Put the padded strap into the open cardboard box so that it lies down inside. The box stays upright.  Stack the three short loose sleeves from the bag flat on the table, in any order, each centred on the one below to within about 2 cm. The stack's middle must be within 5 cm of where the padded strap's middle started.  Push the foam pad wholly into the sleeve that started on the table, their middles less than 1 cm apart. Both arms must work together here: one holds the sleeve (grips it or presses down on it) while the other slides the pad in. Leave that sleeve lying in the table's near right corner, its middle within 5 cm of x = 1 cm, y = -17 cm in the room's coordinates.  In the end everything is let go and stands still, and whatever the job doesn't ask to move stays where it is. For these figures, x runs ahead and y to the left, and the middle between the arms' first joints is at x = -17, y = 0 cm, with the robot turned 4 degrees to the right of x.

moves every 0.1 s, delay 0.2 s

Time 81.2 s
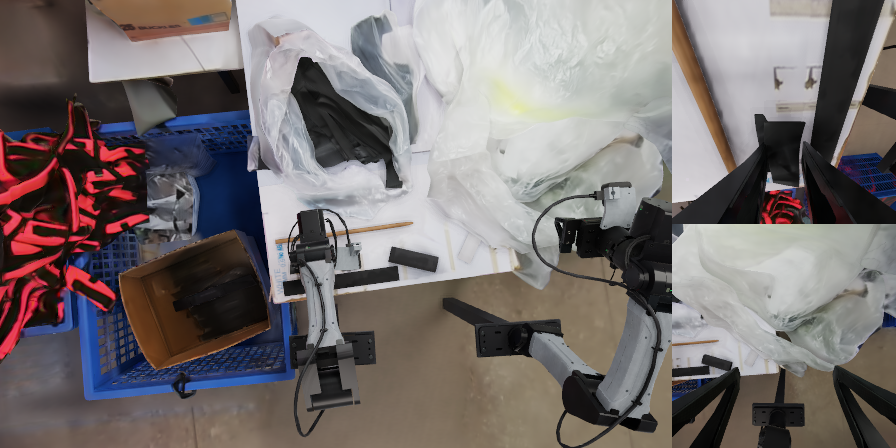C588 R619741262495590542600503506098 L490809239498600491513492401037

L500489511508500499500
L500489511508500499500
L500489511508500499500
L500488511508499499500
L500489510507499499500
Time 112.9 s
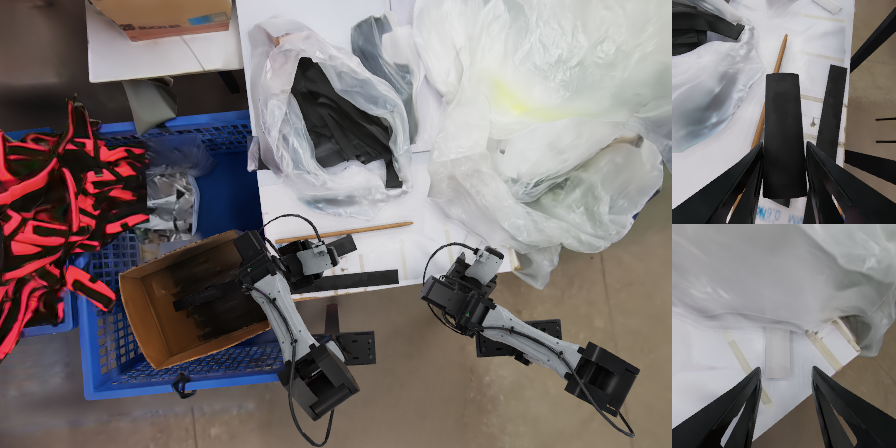C588 R583803241530577556590497456054 L493795244559577523537500407044

R493511501
R493514501
R495513500
R497511499
R497510499
R497509499
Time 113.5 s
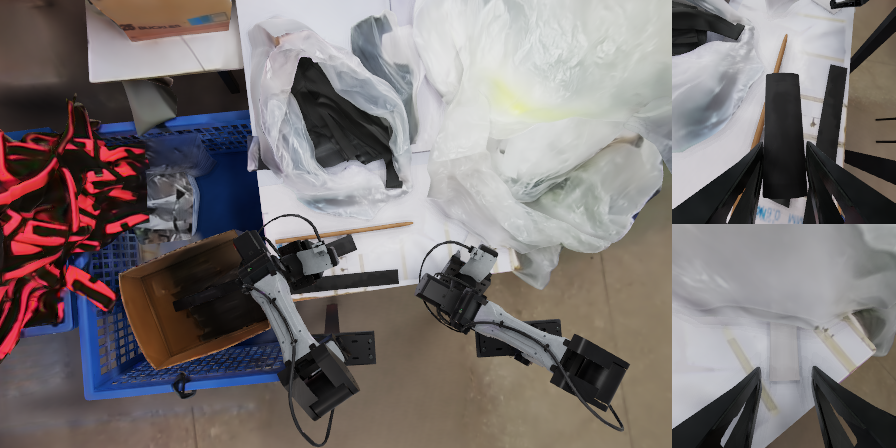C588 R581808242530577556590497456054 L493795244559577523537500407044

R497508498
R498508498
R499507498
R499505498
R499503497
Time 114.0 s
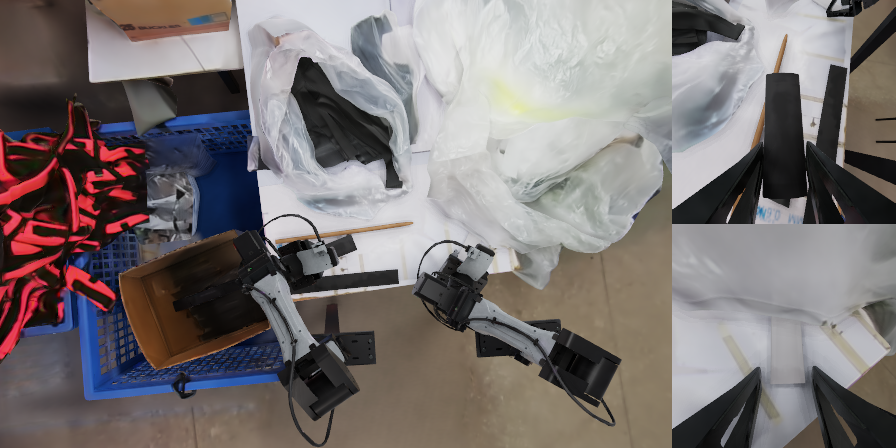C588 R581811243530577556590497456054 L493795244559577523537500407044

R500503496
R500503496
R500503496
R500503497
R500503497
R500503497
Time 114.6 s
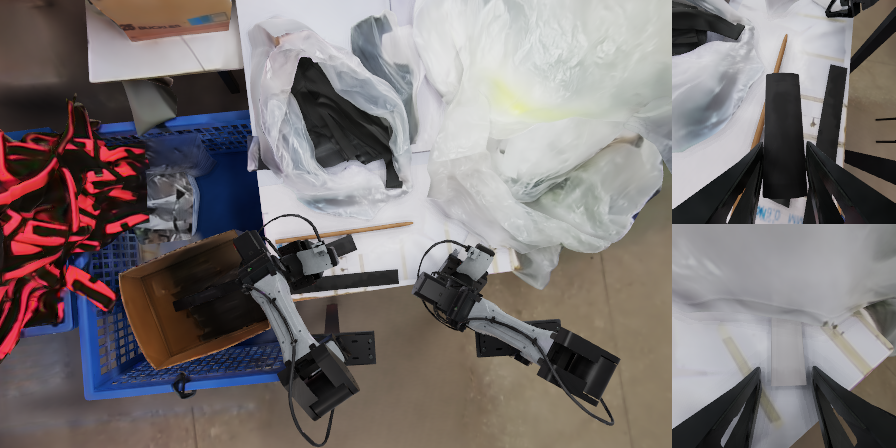C588 R581811243530576557589498455054 L493795244559577523537500407044

R500503497
R500503497
R500503497
R500502497
R500503497
R500502498498499500475
R500502498498499500475
R501502498498500500488
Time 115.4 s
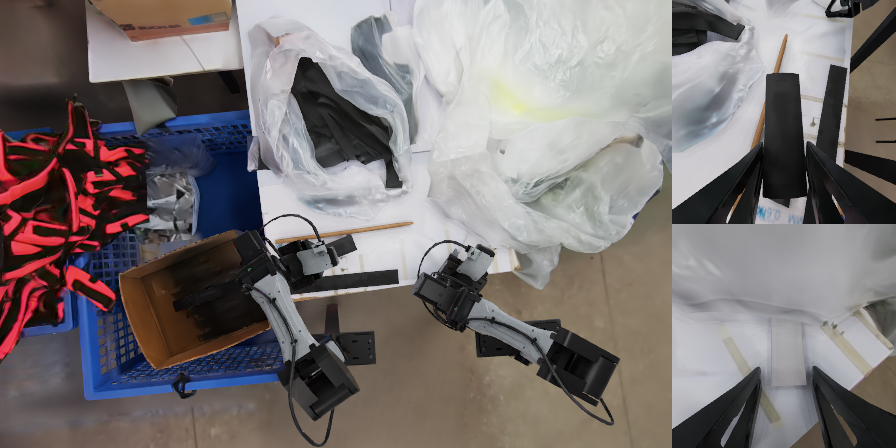C588 R581811243530576558589499455040 L493795244559577523537500407044

R501502498498500500494
R500502498498500500495
R500502498498500500495
R500502498499500500505
R500502499
R499501495
R497500491
R492498481
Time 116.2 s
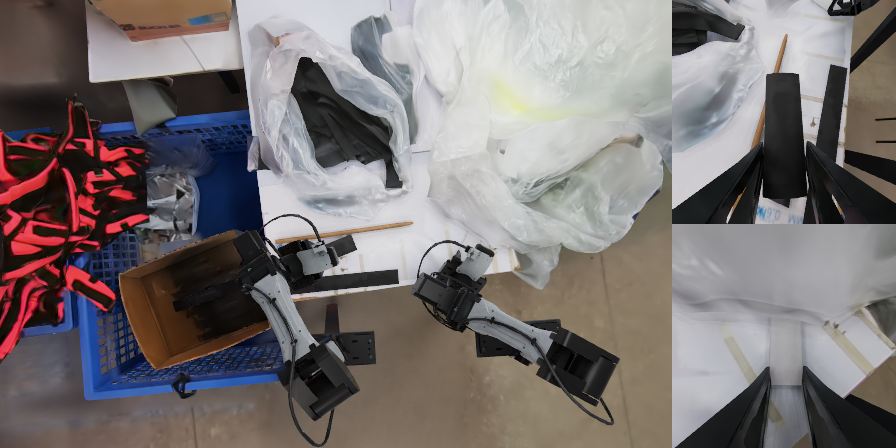C588 R580811243530576558589499455034 L493795244559577523537500407044

R487497474
R481494475499499504500
R478492479499498507500
R478488490500492508500
R479484499500486508500
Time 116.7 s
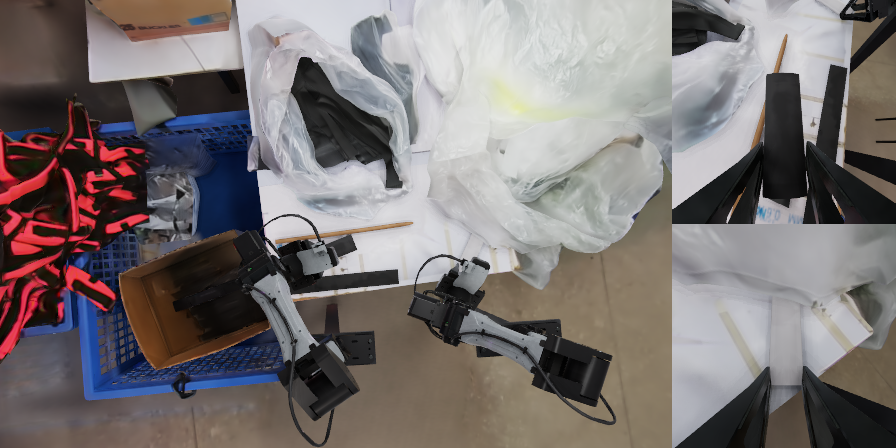C588 R579811233532575558591492460034 L493795244559577523537500407044

R482480506501481506500
R485477510502476503500
R487476513503474501500
R488475514504472499500
R491476516504473498500
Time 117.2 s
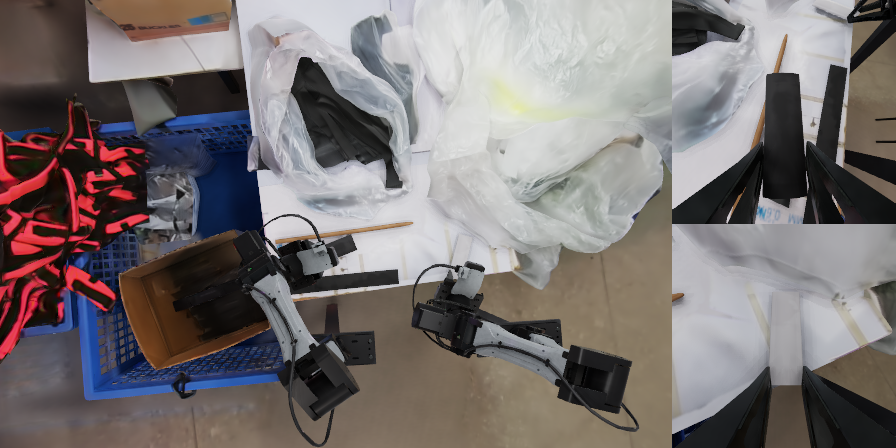C588 R574808232512580559598499482034 L493795244559577523537500407044

R492477515504472498500
R493479514504472498500
R493482512504472498500
R493484510504471497500
R492485510504471498500
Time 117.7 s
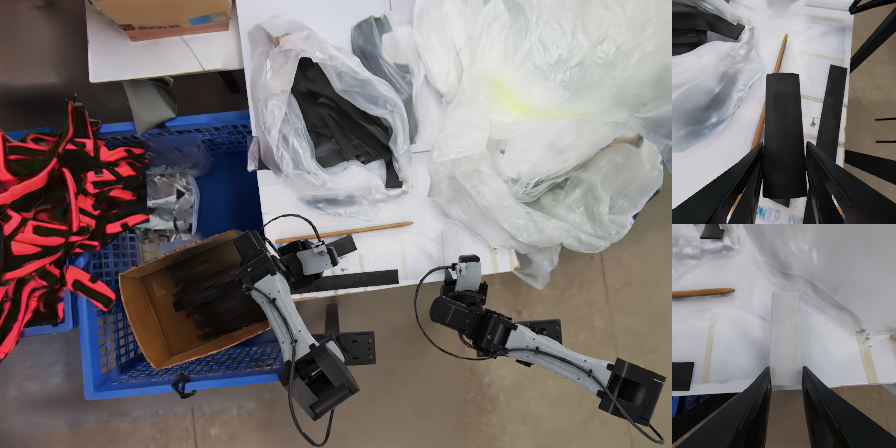C588 R571803236490580560599501515034 L493795244559577523537500407044

R491485509504471499500
R491485509504471499500
R491485508504470500500
R490485508505470501500
R489484507505469502500
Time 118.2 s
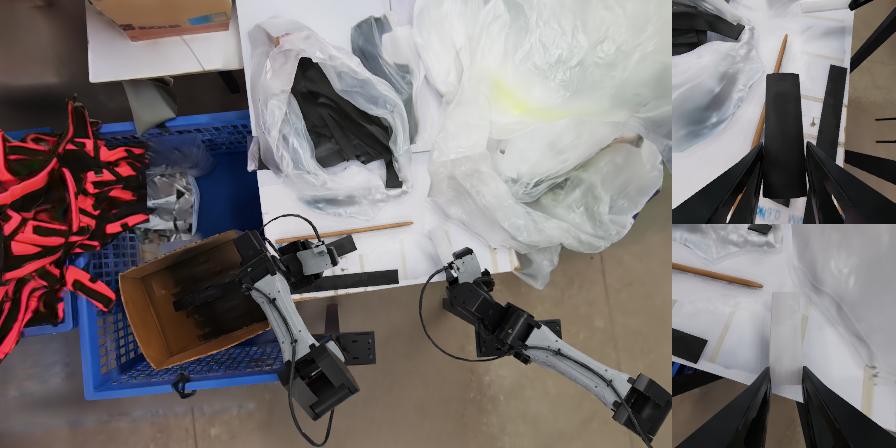C588 R570802238472581552588501547034 L493795244559577523537500407044

R488484506505469502500
R487482506505469503500 L501500500
R486480507505469504500 L502500500
R485477510506469504500 L508500501500504499490
R484473512507469505500 L515500501500508499490
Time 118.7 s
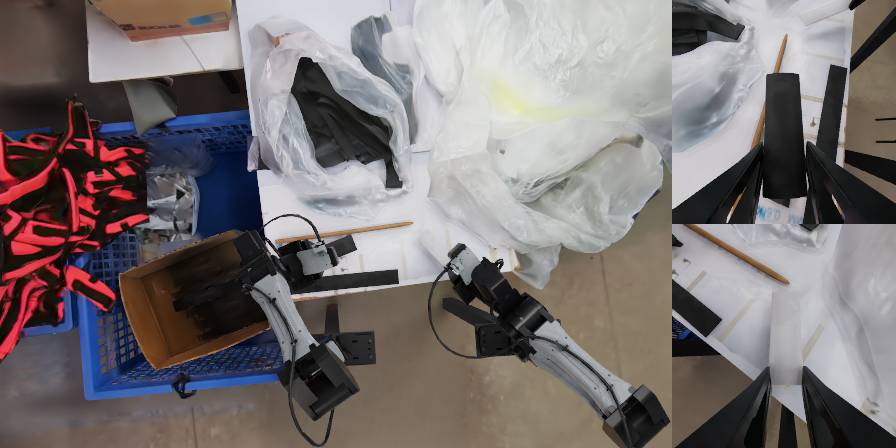C588 R570803238456582537568503574034 L493795244559577523537500407044

R484472512508469506500 L524500502500513500490
R485472513508469506500 L531500503501517500490
R487474512509477506500 L524500502501514500490
R487475513510479507500 L521500501501513500490
R489476513509482506500 L520500501501512500490
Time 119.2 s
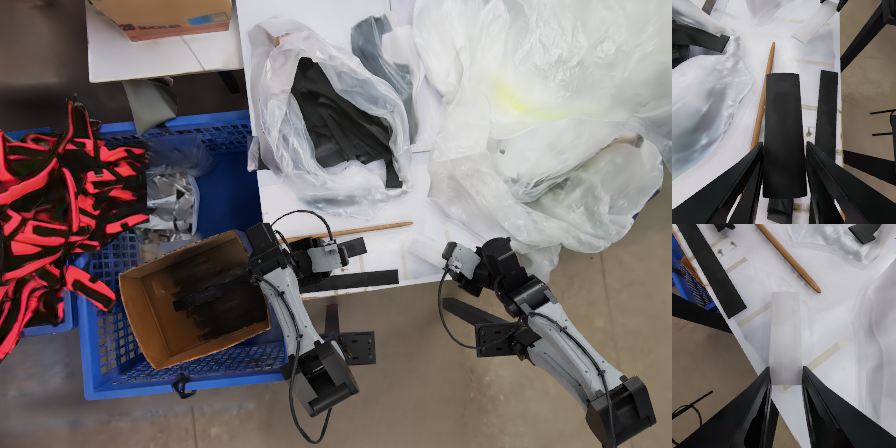C588 R567801239445582517539507592034 L501795244562577514524499403044

R491477515508483505500 L521500501501513500490
R492478515508488505500 L515500500501509500490
R489479515509491505500 L511499501501507500490
R488480515508493504500 L510499501501506500490
R487481515507494503500 L510500501501506500490
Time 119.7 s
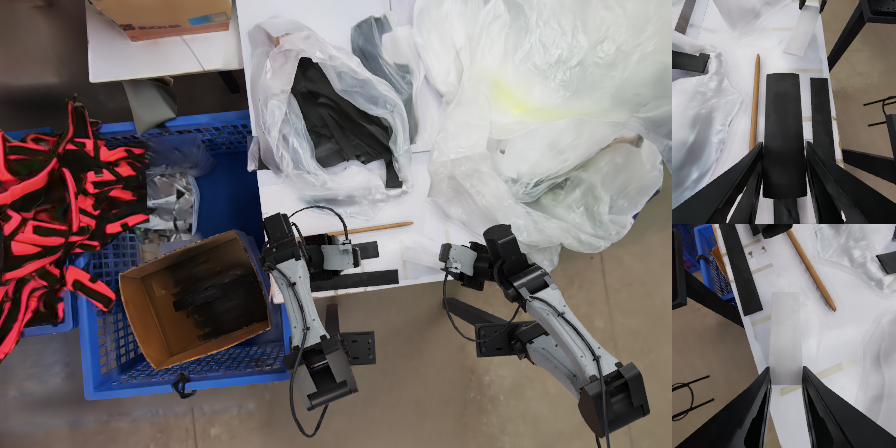C588 R565799239440579507521507598034 L506795245563577507513499401044

R487481515507495503500 L509500500501506500490
R487482513506496503500 L507500500501505500490
R486482512506497503500 L505500500501504500490
R486482512506499503500 L505500500501503500490
R489482513506499503500 L505500500501503500490
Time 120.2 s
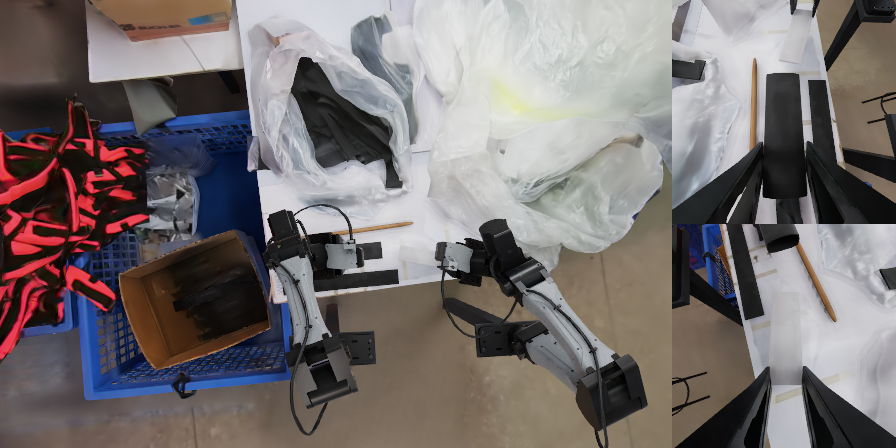C588 R562799241439579504515506599034 L508795245564577505509499400044

R491483514506500503500 L505500499501503500490
R493483515506501503500 L503500500
R493483514506501503500
R493482514506501504500
R493482514506501504500
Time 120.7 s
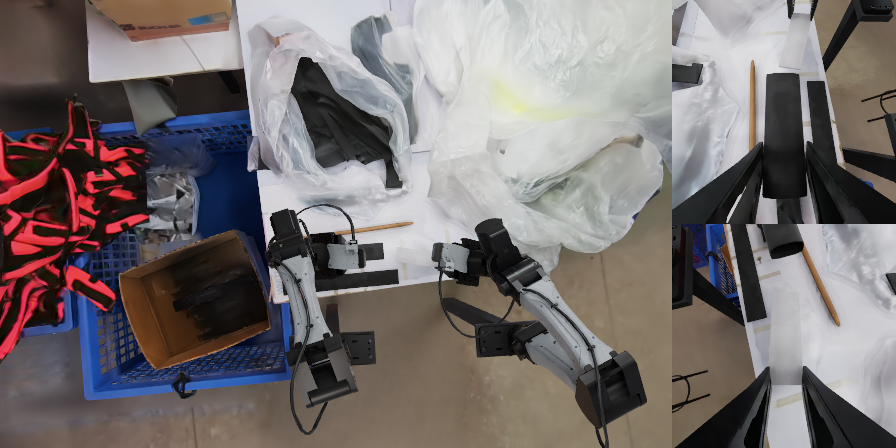C588 R561799240439579503514507599034 L509795245564577504507499400044

R495485511505501503500
R497490507503501502500
R499493504
R499495503
R500497502
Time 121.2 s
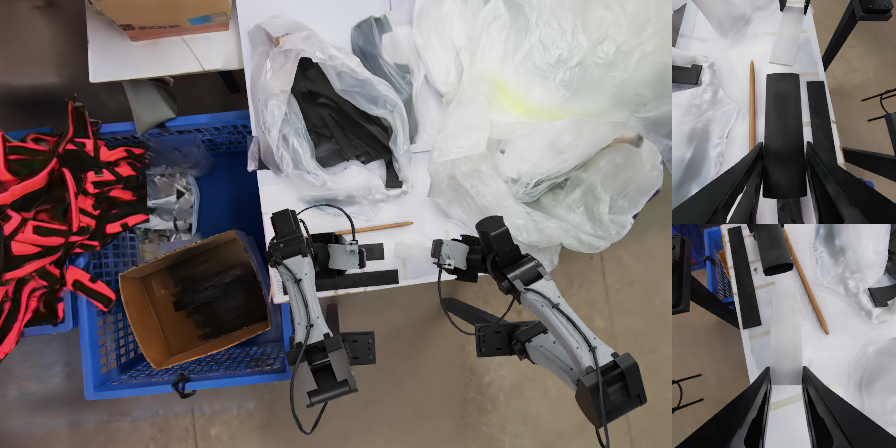C588 R560796244437578507514503599034 L509795245564577504507500400044

hold
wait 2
R498499500
R496498500500499500500
R494497501500498500500
R492498500
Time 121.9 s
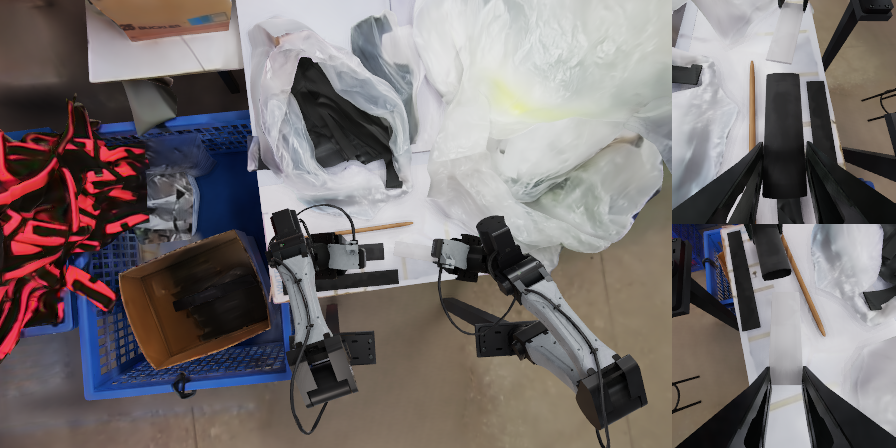C588 R559794244437577508515502599034 L509795245564577504507500400044

R493501498499497499500
R494504497498498498500
R494506497497499498500
R494507496497499498500
R496507497497500498500
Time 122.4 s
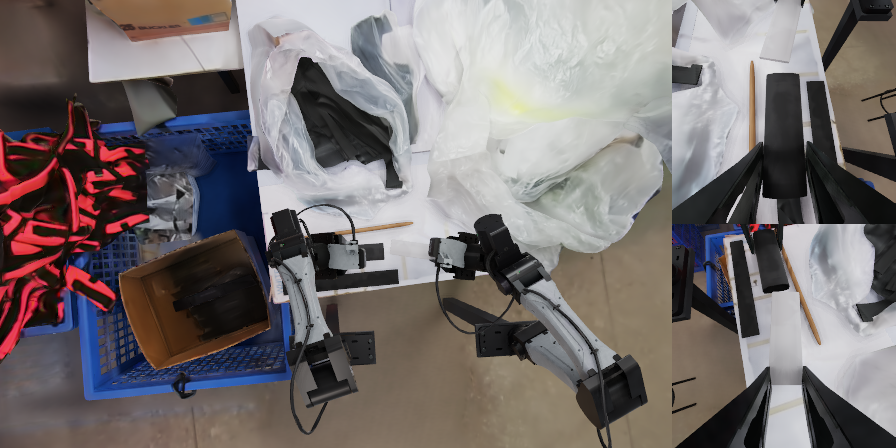C588 R556792245435576508512500599034 L509795245564577504507500400044

R497507498
R499506499
R499507499
R500507499
R500507499
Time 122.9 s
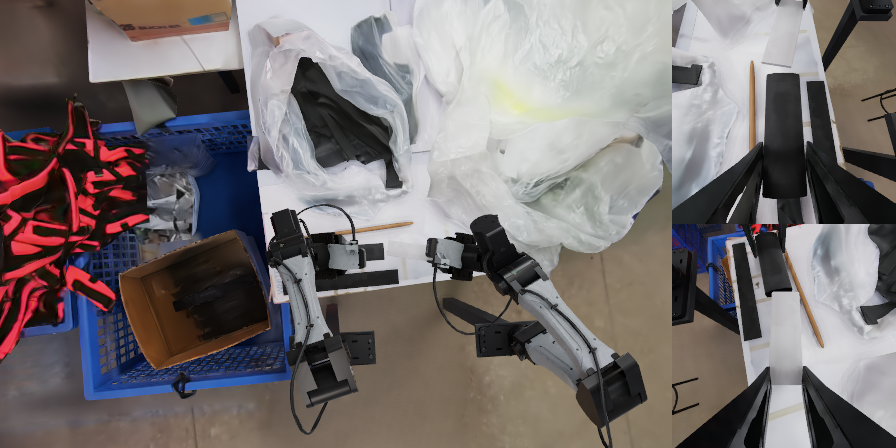C588 R555792245435576507512501599034 L509795245564577504507500400044

R500505499
R500503500
hold
R499502500
R498501499
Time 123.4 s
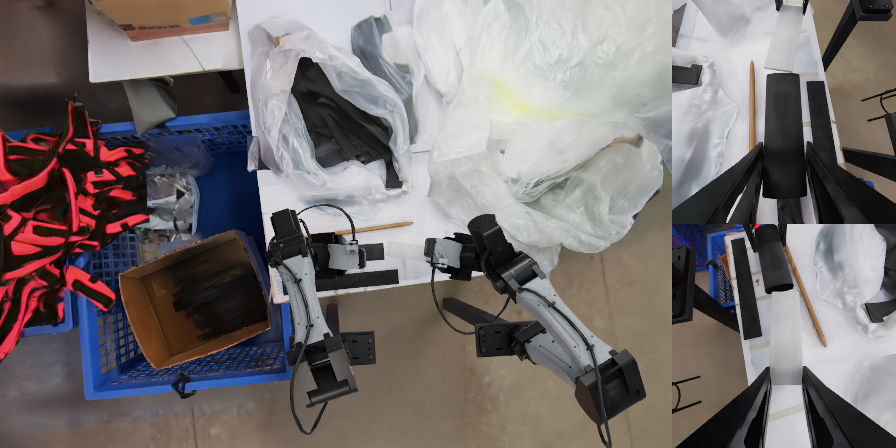C588 R555793244437577506512502599034 L509795245564577504507500400044

R496501499
R494501499
R495501497
R497500496
R499500495
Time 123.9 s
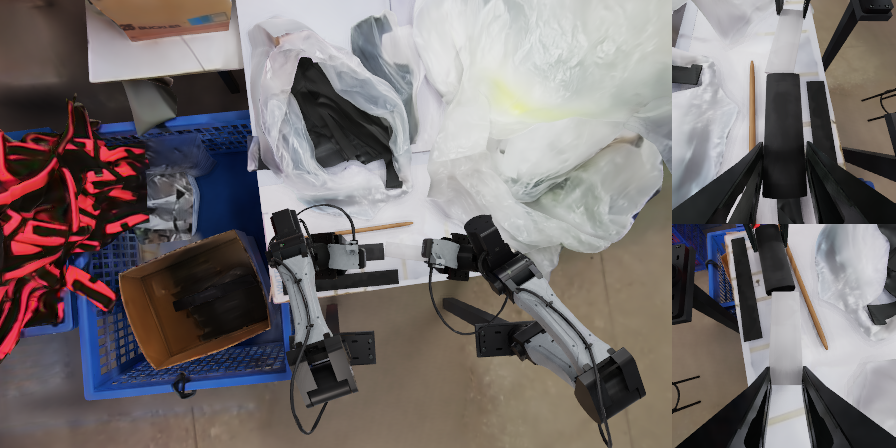C588 R553794244437577506512502599034 L509795245564577504507500400044

R499500493
R499500495501498500500
R499500497501497500500
R499500501501495500500
R497500503500492500500
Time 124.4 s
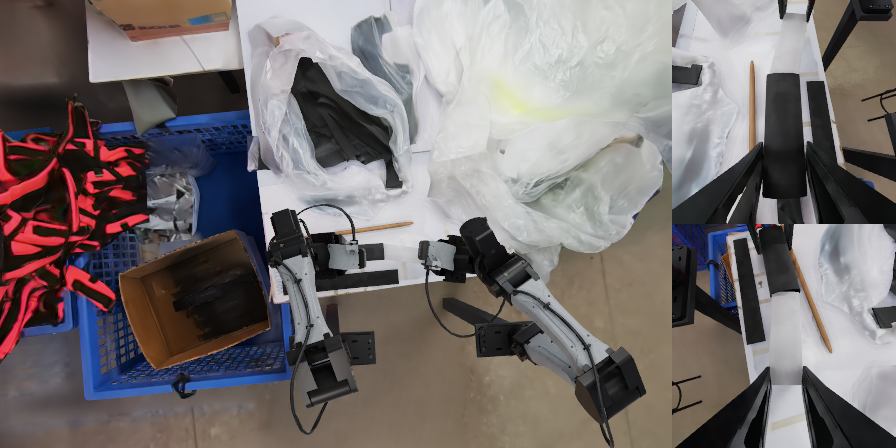C588 R552794243437577505511502599034 L509795245564577504507500400044

R496500504500491500500
R496500504500490501500
R499500502500492502500
R500500503500492502500
R500500504500492502500
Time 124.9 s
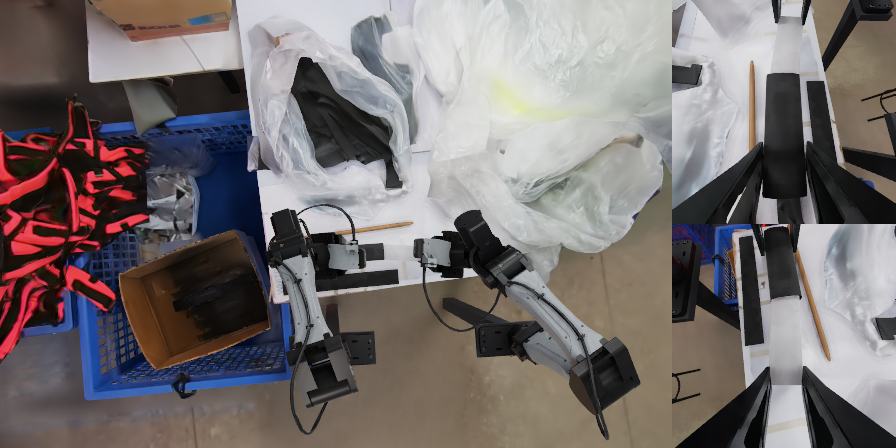C588 R550794245437578500502502600034 L509795245564577504507500400044

R499500504500492501500
R500500504500492501500
R500499505499492501500
R501500503499494502500
R502500501500496502500
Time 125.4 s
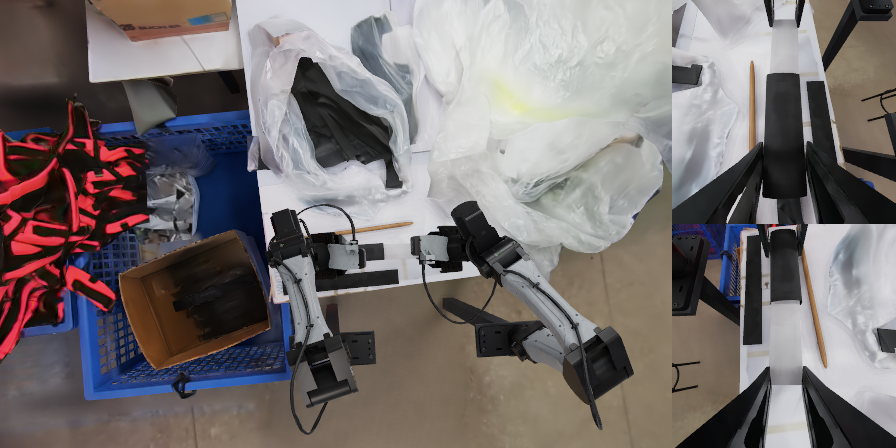C588 R549794247438578494494502600034 L509795245564577504507500400044

R503500499
R503500499
R503500499
R503500499
R503500499
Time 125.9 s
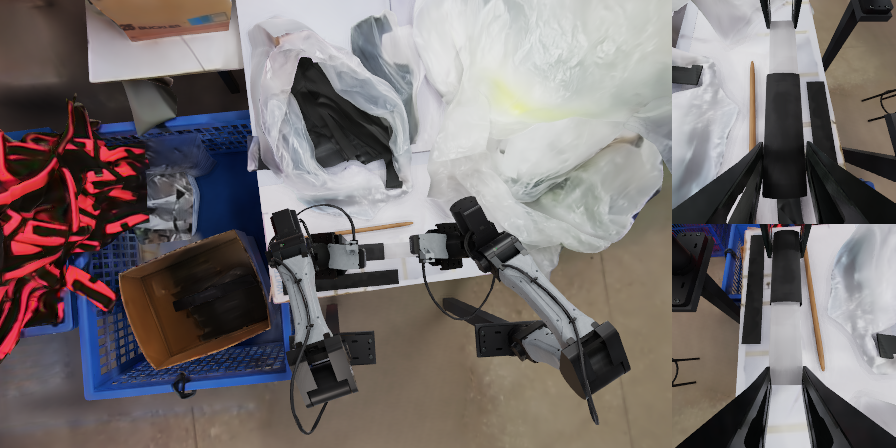C588 R549794248438578493491501600034 L509795245564577504507500400044

R502501499
hold
hold
hold
hold
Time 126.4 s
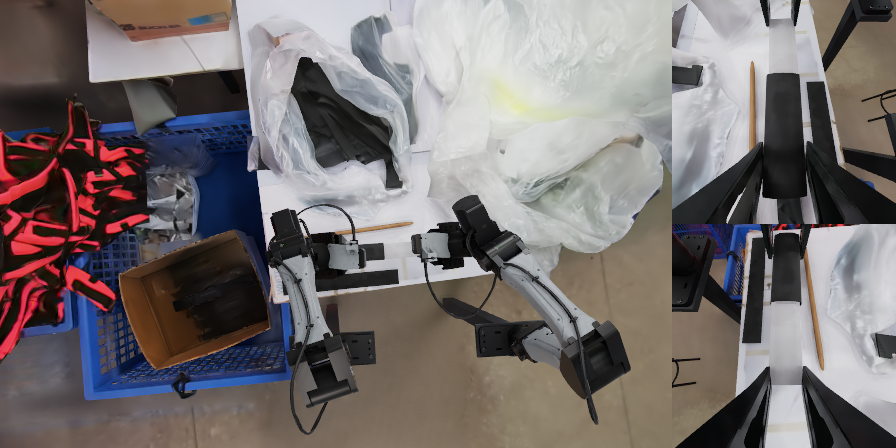C588 R549793248437577493490501600034 L509795245564577504507500400044

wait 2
R497501499
R494501498
R485501498
R477500498
R471499498
R471497499
R476497499
